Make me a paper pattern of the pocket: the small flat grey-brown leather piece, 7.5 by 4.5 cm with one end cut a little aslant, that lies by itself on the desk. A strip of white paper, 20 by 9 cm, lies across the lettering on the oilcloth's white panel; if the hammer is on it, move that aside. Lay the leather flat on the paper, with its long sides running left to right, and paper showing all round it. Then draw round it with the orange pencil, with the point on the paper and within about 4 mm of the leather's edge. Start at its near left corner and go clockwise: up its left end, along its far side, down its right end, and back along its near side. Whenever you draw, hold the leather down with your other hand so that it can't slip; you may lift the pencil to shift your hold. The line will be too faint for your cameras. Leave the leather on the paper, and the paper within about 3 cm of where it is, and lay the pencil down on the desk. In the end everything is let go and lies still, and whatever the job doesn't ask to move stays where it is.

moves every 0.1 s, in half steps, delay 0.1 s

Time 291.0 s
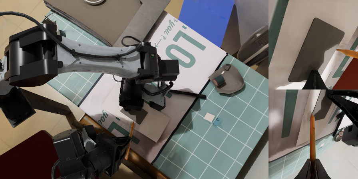C581 R497688247563566541514439578006 L494705269484586452494451413000

R484506504499498504495 L493524504506502503500
R483506505 L493524504507502501500
R484506504 L493524504507502501500
R482506507 L493524504506502503500
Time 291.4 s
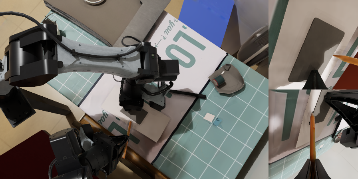C581 R495688248563566541513438577006 L494705269483586452494451413000

R483506505 L493524504506502503500
R484506504 L493524504506502503500
R486506503497498503495 L493524504506502503500
R484506501 L493524504506502503500
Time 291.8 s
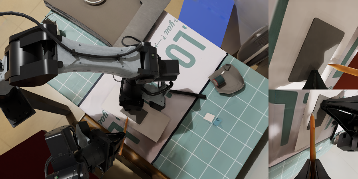C581 R493688250563566542513438577006 L494705269483586452494451413000

R484506501 L494524503506500503500
R484506504 L491524503506500503500
R486504505 L493522501506500503500
R486506503 L493524501506502503500
